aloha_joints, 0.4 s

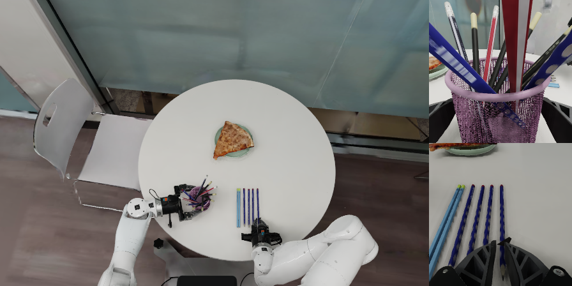R joints -16 -45 -56 -123 80 -40 -75, 335 -180 28, 79 -1 -61, -1 -100 1, 14. L joints 78 -68 -74 -62 -17 -17 -70, 416 64 52, 23 -96 -16, -97 -24 0, 86. Camera 43 -29 1296, 46 2 -89, 1 -100 -2
[1.369, -1.184, -1.298, -1.090, -0.305, -0.302, -1.230, 0.80, -0.272, -0.781, -0.983, -2.144, 1.400, -0.705, -1.309, 0.13]

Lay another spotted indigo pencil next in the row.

[1.369, -1.184, -1.298, -1.090, -0.305, -0.302, -1.230, 0.42, 0.115, -0.692, -0.928, -2.351, 1.743, -0.168, -0.934, 0.17]
